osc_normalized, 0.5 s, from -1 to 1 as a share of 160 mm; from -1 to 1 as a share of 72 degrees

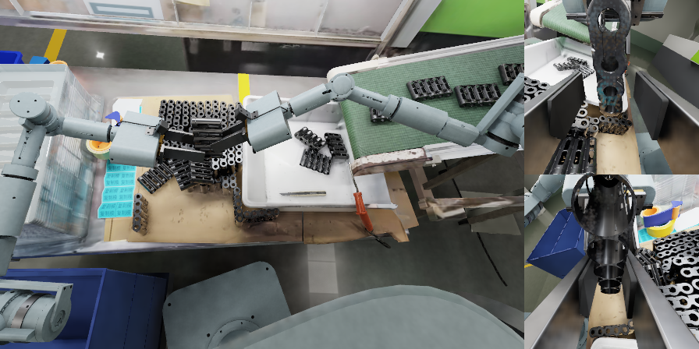R 531 -87 267, 6 87 -49, 90 -26 -36, 22. L 539 -43 249, -31 -93 -21, -91 22 35, 51. Base. Head -20 67. Camera 215 -20 792, 36 -25 -90, -33 -94 13

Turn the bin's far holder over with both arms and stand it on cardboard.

[0.007, -0.002, 0.003, 0.001, -0.007, 0.002, 0.80, -0.032, -0.050, -0.033, 0.002, -0.003, -0.003, 0.82, 0.000, 0.000, 0.000, 0.000, 0.000]
